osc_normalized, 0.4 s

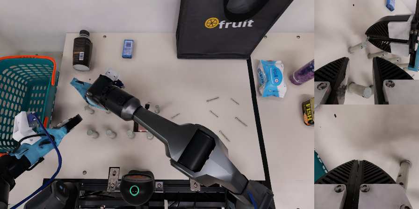R 319 214 57, 23 42 -88, -44 -76 -48, 0. L 231 254 95, 69 -35 -64, 15 -79 60, 32. Camera 107 -24 691, 29 1 -96, 1 -100 -1

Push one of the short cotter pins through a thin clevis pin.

[0.003, 0.002, -0.002, 0.000, 0.000, 0.000, 1.00, 0.000, 0.000, 0.000, 0.000, 0.000, 0.000, 0.31]
